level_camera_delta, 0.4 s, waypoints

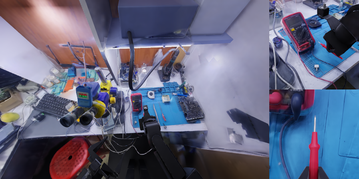R 70 609 121, -8 90 43, 98 0 17, 9. L -91 452 -25, 52 32 79, 83 0 -55, 100. Base. Camera 654, 0 86 51, 100 0 0

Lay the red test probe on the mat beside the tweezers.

R508502506498497503491 L499500500500500500499
